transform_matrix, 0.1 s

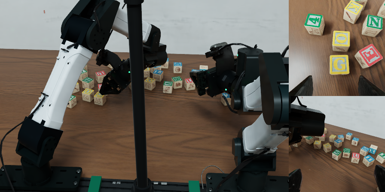R 293 -157 189, 85 50 -18, 52 -85 8, 87. L 376 140 69, 18 67 -71, 95 -30 -3, 54. Camera -615 -44 695, 83 5 -55, 7 -100 0
right matrix: 0.113 0.517 0.849 0.293 0.162 -0.852 0.497 -0.157 0.980 0.081 -0.180 0.189; gripper: 0.087
left matrix: 0.233 0.955 0.185 0.376 0.676 -0.296 0.675 0.140 0.699 -0.032 -0.714 0.069; gripper: 0.054

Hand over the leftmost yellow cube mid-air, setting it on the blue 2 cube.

right gripper: 0.086
left matrix: 0.222 0.955 0.197 0.379 0.668 -0.296 0.682 0.139 0.710 -0.020 -0.704 0.070
